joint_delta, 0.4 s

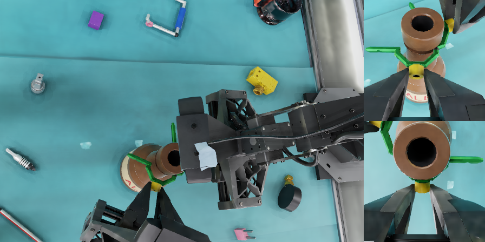R joints 5 6 8 -1 65 7, -52 -53 154, -1 19 -98, 100 1 -1, 13. L joints -34 25 1 -118 -85 61, -96 17 150, 78 -40 -49, -45 -89 1, 13. Camera -114 199 696, 19 -38 -90, -9 -92 37

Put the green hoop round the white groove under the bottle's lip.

R500500500500500500487 L504429612551610504487
